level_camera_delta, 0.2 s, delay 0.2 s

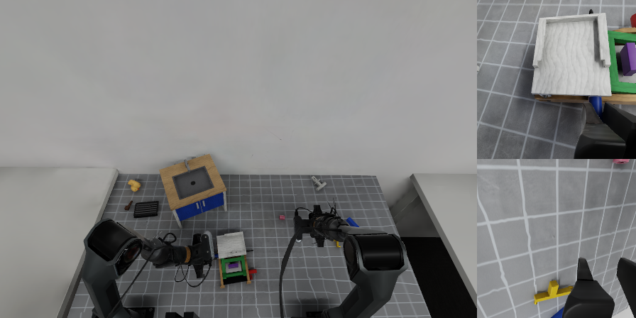R 289 894 401, 11 91 40, 1 -41 91, 34. L -90 924 296, 59 78 22, 15 16 -98, 13. Camera 965, 0 78 63, 100 0 0

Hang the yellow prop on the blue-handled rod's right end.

R547494482482515486499 L500500500500500500487
